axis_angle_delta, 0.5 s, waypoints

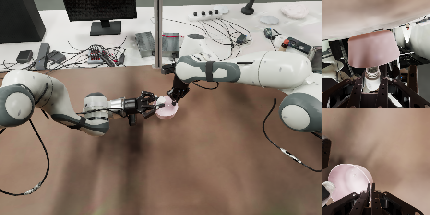R 597 -49 99, -13 21 -97, 50 -83 -24, 4. L 557 17 156, 1 -99 13, 98 4 21, 34. Camera -123 69 954, 63 -5 -78, -7 -100 0

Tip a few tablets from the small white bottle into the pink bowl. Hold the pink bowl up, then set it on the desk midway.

right position: 0.0 0.0 0.0; gripper: 0.0
left position: 0.1 0.0 0.1; rotation: -0.78 0.11 0.62 0.9; gripper: 0.0
